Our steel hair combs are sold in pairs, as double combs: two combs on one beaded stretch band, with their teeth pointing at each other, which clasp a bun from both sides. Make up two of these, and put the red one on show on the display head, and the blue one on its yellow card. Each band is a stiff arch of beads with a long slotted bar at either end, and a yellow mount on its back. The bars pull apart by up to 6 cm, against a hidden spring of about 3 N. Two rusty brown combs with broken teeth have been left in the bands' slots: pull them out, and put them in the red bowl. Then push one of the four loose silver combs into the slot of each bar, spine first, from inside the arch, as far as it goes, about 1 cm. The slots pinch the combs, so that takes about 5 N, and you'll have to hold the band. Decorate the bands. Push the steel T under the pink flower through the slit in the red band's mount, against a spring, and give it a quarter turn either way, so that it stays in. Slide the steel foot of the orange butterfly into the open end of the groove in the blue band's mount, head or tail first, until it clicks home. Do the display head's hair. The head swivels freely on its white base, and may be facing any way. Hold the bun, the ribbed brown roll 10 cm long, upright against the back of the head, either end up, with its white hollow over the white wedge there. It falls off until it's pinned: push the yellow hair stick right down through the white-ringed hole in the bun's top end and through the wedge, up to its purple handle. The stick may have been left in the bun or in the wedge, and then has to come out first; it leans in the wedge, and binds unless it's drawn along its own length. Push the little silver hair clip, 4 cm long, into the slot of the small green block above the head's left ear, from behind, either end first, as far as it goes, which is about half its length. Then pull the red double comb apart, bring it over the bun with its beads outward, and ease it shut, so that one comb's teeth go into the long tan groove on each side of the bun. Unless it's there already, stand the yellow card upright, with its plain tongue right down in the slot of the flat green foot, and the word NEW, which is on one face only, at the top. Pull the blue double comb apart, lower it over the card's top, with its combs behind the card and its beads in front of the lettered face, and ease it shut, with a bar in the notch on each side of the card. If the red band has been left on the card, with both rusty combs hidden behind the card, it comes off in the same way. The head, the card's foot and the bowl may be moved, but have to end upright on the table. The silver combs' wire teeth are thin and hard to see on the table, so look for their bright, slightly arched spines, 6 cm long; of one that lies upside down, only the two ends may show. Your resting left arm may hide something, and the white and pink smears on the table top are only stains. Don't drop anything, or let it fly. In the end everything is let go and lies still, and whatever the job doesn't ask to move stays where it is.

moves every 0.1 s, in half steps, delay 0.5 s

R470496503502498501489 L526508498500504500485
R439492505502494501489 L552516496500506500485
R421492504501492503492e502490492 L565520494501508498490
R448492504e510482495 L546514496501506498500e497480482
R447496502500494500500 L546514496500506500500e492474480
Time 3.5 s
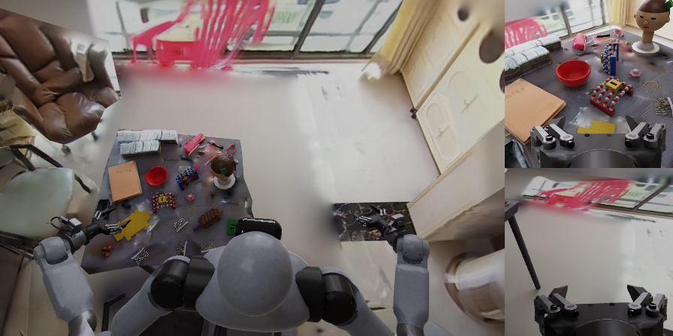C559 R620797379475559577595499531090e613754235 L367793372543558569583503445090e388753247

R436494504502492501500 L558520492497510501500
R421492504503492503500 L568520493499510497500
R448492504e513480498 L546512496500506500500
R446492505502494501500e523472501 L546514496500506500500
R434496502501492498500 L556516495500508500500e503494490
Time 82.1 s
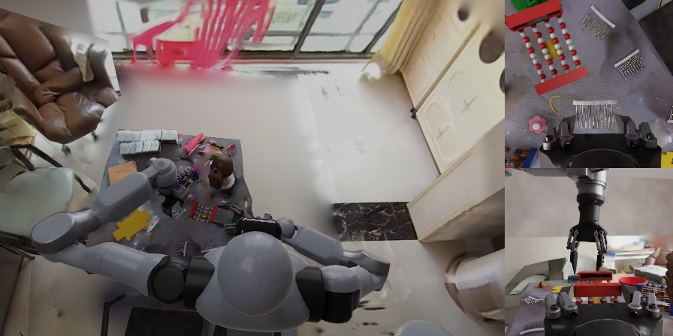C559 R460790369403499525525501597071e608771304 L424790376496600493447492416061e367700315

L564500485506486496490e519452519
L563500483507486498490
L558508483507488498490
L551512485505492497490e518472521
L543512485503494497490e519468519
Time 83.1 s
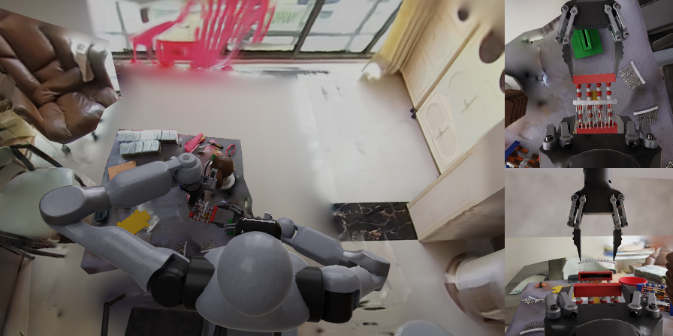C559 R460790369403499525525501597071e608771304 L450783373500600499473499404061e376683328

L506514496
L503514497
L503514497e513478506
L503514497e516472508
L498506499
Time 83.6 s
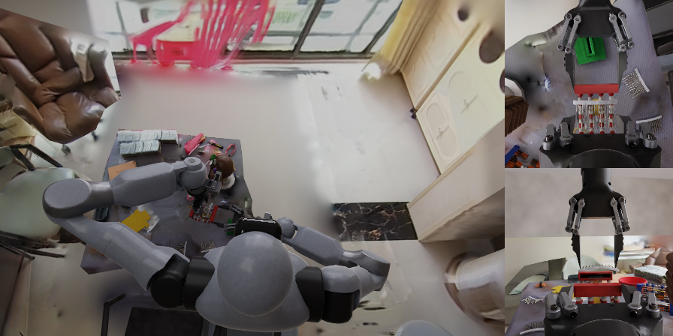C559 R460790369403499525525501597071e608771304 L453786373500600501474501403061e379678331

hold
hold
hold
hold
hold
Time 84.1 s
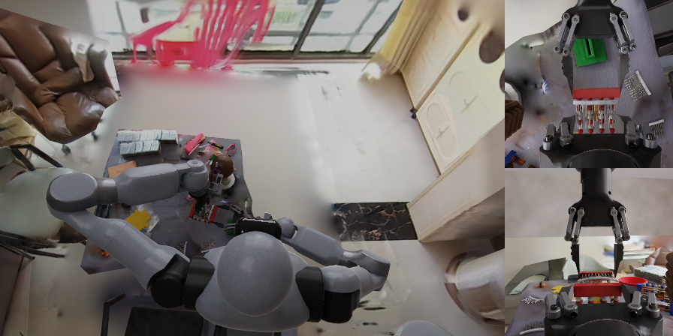C559 R460790369403499525525501597071e608771304 L453789372500600500474500403061e382675333

hold
L500504500501500498490
L501510498
L499514497499498496490
L497514497e507482498
L497510497e516468501
L496502501
L503500499
L507500498
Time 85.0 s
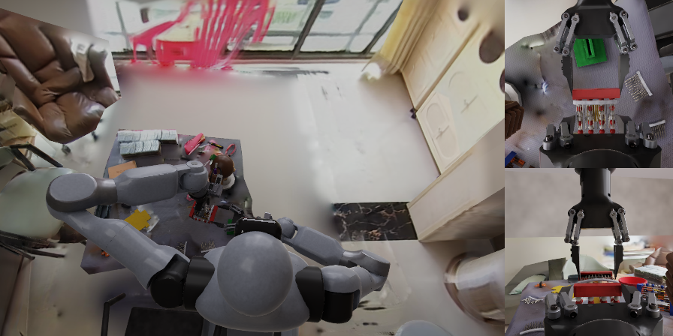C559 R460790369403499525525501597071e608771304 L454790372502600501474501403061e382674333

L511500497e526464511
L511500497e534456511
L507498498
L512500496
L509500497e519480506
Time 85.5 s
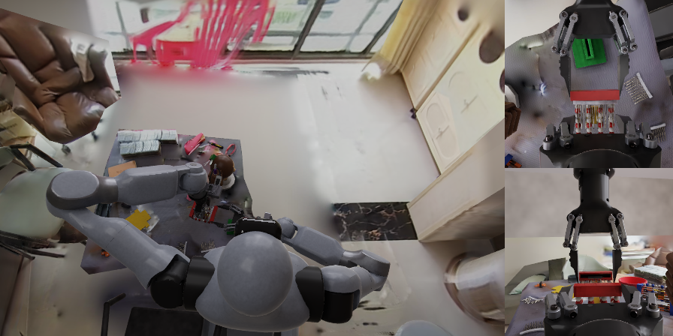C559 R460790369403499525525501597071e608771304 L454791371503600501475501403061e384670333

L505500497e516480503
hold
hold
hold
L503500499500500500515
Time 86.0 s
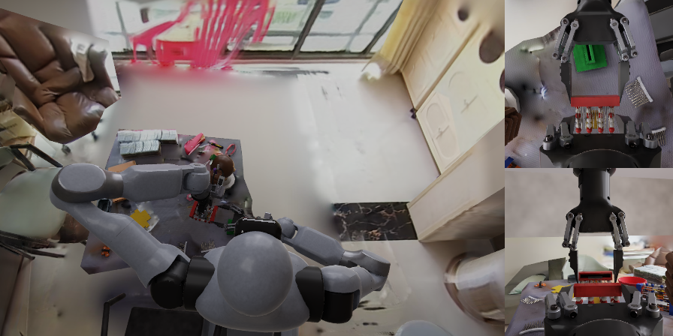C559 R460791369403500525525501597071e608770304 L457792371502600501475501403061e389665335

L503500499500500500515
L501500498500502500512
L499500502
hold
L497500503
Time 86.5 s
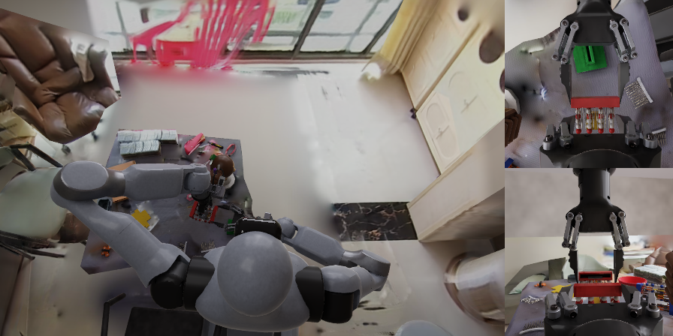C559 R460791369403499525525501597071e608770304 L457791371502600501475501403063e390663336

L497500503
L497472503
L497444501
L473458493505504504500e509444453
L446484480506508508500e511442447
L438496471503506509500
L442500472505506510500
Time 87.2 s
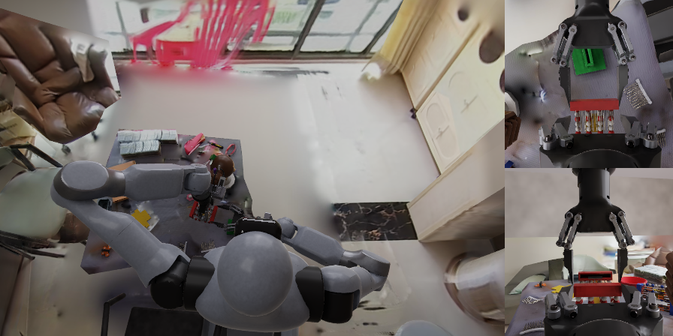C559 R460791369403499525525501597071e608771304 L457790370502600500474500403075e391661333

L439504469505508510500e507464454
L435504466505510510500e514456452
L454502479504504508500
L458506476501504504500
L443508475502510507500e504478461
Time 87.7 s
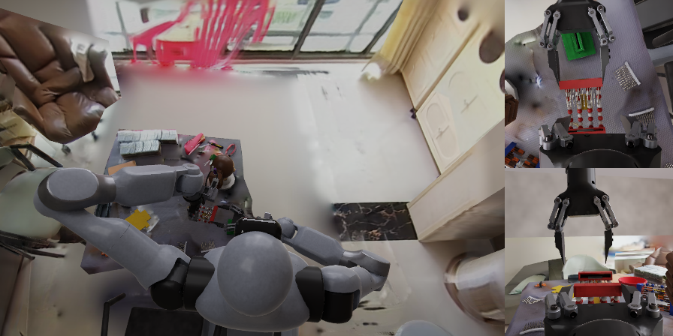C559 R460791369403499525525501597071e608771304 L446784367496600505468503405075e391652323

L435512466502508507500e508474456
L433516466502508507500
L436520464499510504500
L438520465499510502500
L437524467498508499500
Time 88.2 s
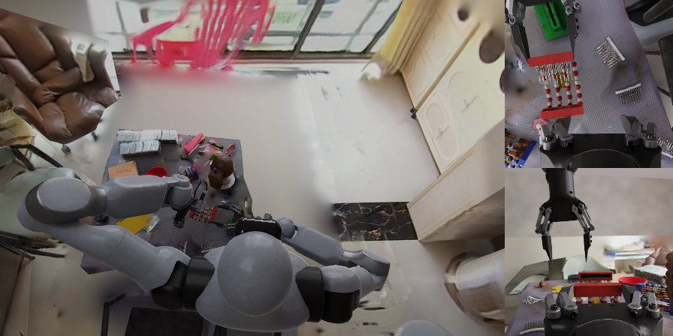C559 R460791369403499525525501597071e608771304 L432785360491599508461504408075e391646313

L440530464497508497500
L437530467497508497500
L461518479
L460520481496504499500
L453528476495510496500
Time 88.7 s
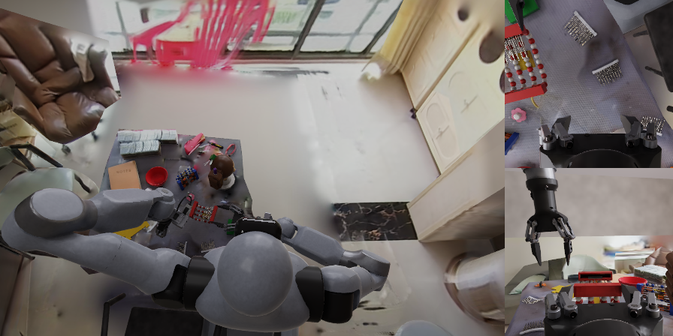C559 R460791369403499525525501597071e608771304 L417790352489599510451503413075e392643304

L439534467493510496500
L461522479496504499500
L459522478496504499500
L452530474496510494500
L443534469495508496500
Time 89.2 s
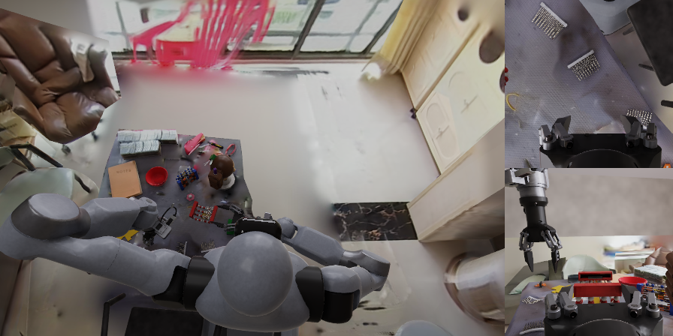C559 R460791369403499525525501597071e608771304 L405796346493599508444502417075e391642301

L461522479e495508515
L468518481496504499500e497506516
L468518481497506497500
L469518486497504497500
L475516487
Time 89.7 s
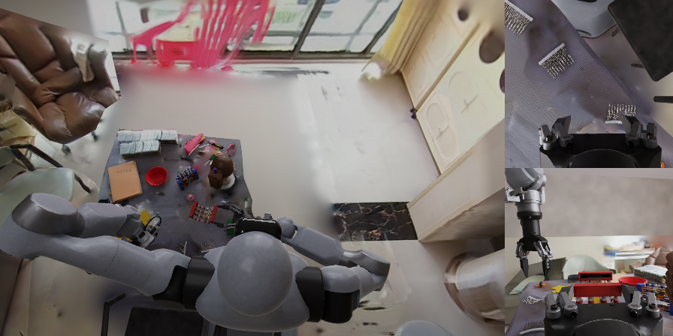C559 R460791369403499525525501597071e608771304 L393803340497600505437502423075e389644302

L480512491498502499500
L485510489
L486508491498504499500
L488508492
L487508494
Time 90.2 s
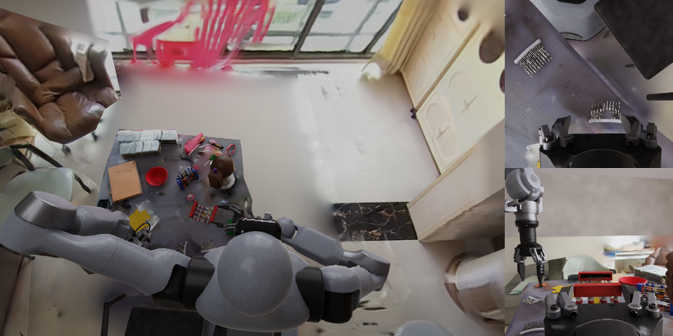C559 R460791369403499525525501597071e608771304 L387807336499600502434501425075e388646304

L489510494498502499500
L491508495
L496504499
hold
hold
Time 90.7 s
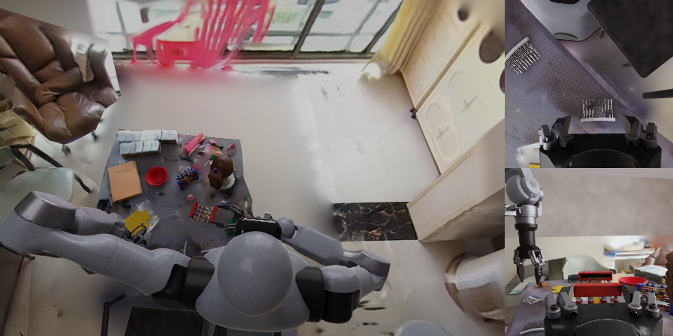C559 R460791369403499525525501597071e608771304 L383809334500600501432501426075e387648305

hold
L500522500
L500540500
L500542500
L497532503
L497524503
L497518503
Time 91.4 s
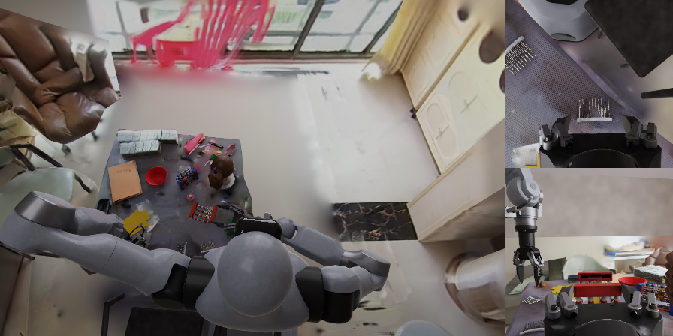C559 R460791369403499525525501597071e608771304 L382811334500600501432500427075e385650305

L497516501
L497516501
L497514501
L499512502
L497512501
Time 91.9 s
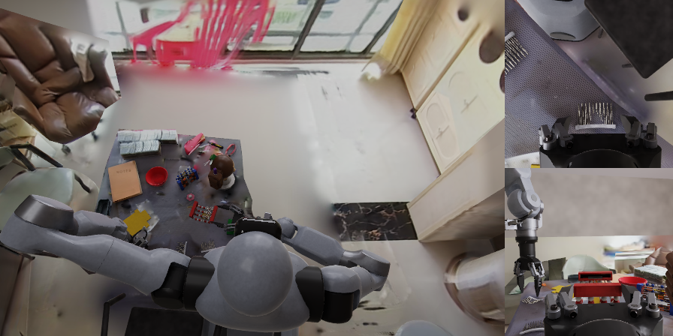C559 R460791369403499525525501597071e608771304 L383819334500600500432501427075e380657307

L497512501
L497508501500498500473
L499502502500498500473
L499500502500500500481
L499500502502500501488
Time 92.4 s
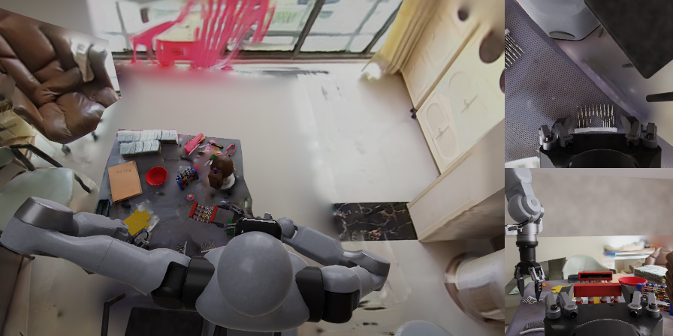C559 R460791369403499525525501597071e608771304 L383823334501600500432501427075e378661308

L497500501502500501488
L500500500500500500488
hold
hold
hold
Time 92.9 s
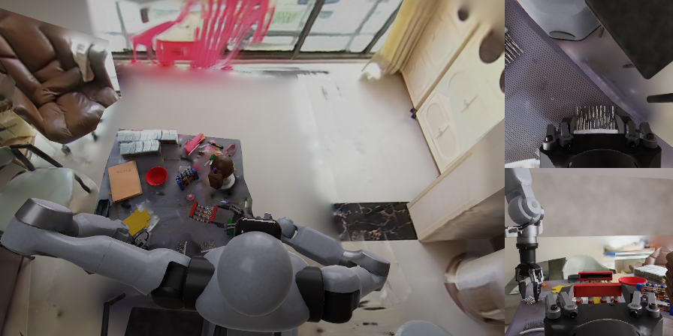C559 R460791369403499525525501597071e608771304 L382824334500600501432501427061e377661308

hold
L503464503
L507428504
L530422523501496498490
L556436533499490496490
L565450540499492496490
L559458538499494496490
L558462536499494496490
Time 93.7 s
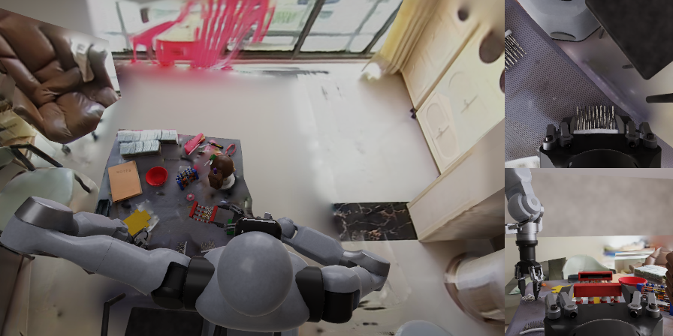C559 R460791369403499525525501597071e608771304 L383817334500600500432501427061e380657307

L532478523
L534478524501496498490
L546470528499492497490
L555462537499494497490e522480509
L553462536499494497490e523480512
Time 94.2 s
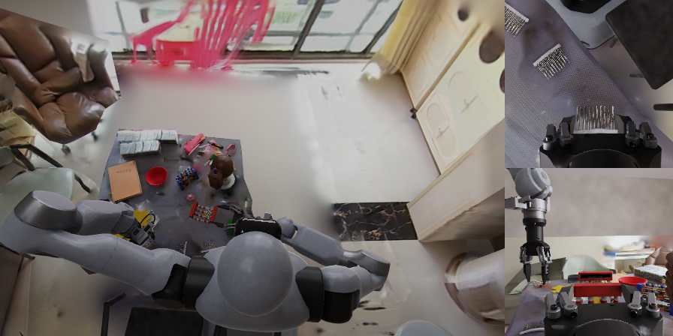C559 R460791369403499525525501597071e608771304 L397804342504600499439501421061e387647305

L552464534499494497490
L555464533499494496490
L531478521
L531480521500496500490
L546474528499490497490
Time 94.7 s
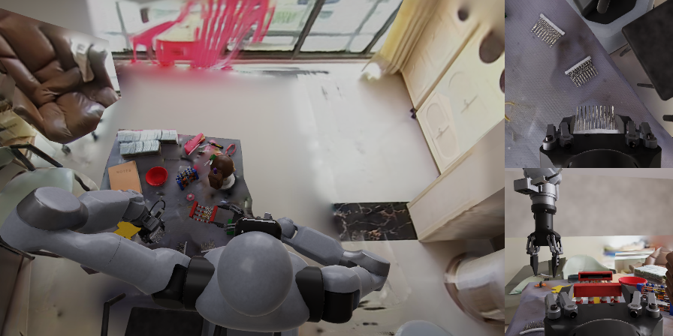C559 R460791369403499525525501597071e608771304 L408796349507600498445502417061e391644306

L556468535499492496490
L556474535497490497490
L557480538499488497490
L557482538499488496490
L558488534497486495490
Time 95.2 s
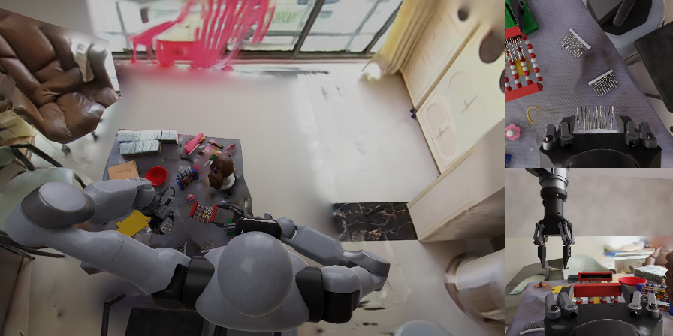C559 R460791369403499525525501597071e608771304 L420789356510599497451503413061e394642308

L560492536497484495490
L559494532497486495490
L536496520499492497490
L530502518498494499490
L532506519499490497490
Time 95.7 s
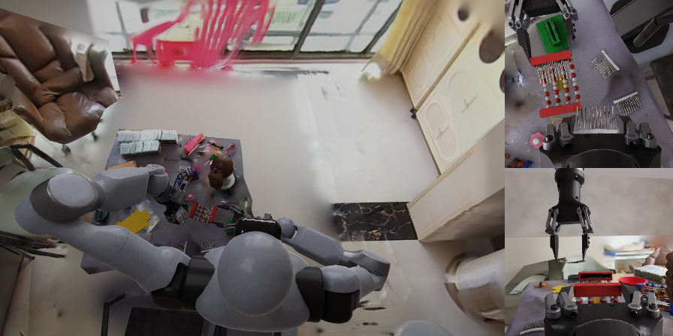C559 R460791369403499525525501597071e608771304 L434784364515599496460502408061e397641313

L531508521499492497490
L524506516499492497490
L511512510
L501516504
L497518501
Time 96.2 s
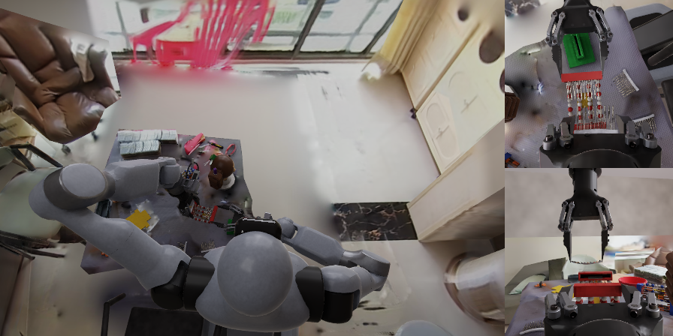C559 R460791369403499525525501597071e608771304 L447783370519598496472502404061e400643321

L497516503
L497514503
L497514503
L497514503
L497508501
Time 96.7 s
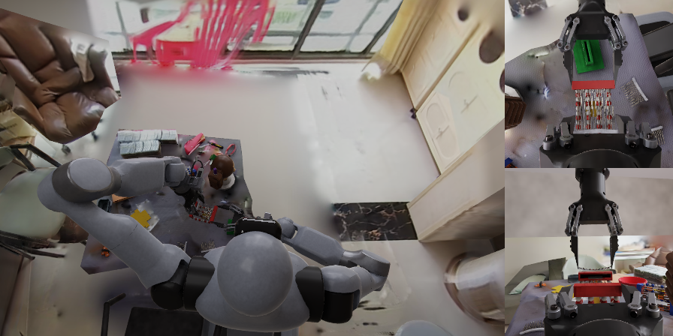C559 R460791369403499525525501597071e608771304 L450786372521598496475501403061e401645326

hold
hold
hold
L499504504503500511490
L499508502505500523490
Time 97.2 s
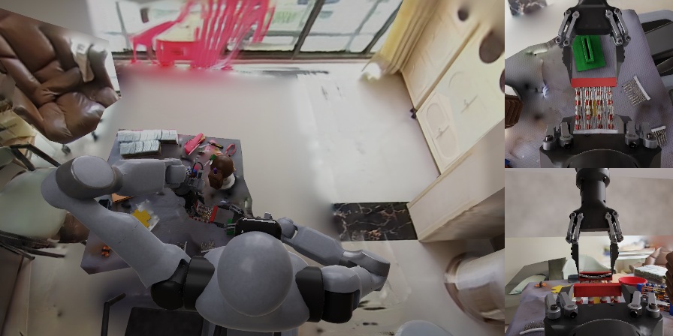C559 R460791369403499525525501597071e608771304 L449789372520598496475501403061e401646328

L503508497505504525490
L501508496505504525490
L501506496502502513490
L501502496
L494502500
L487502500
L482500503
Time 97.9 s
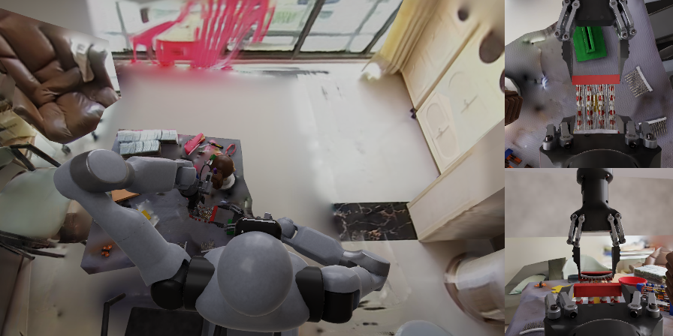C559 R460791369403499525525501597071e608771304 L448791373503600500475501403061e408643332

L479500506
L472500508
L472500508
L475500506
L484500505
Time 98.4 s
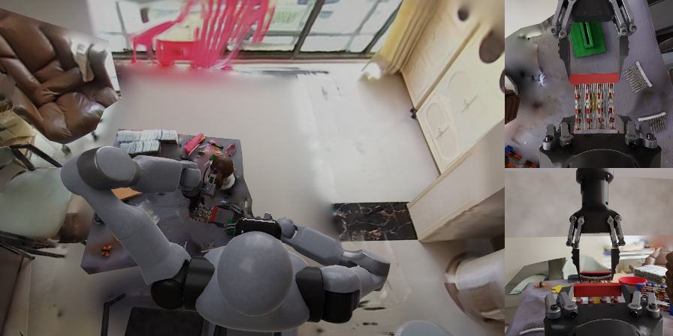C559 R460791369403499525525501597071e608771304 L447791373503600500474500404061e411643333

L484500505
L484500505
L481500506
L482498505
L479498506
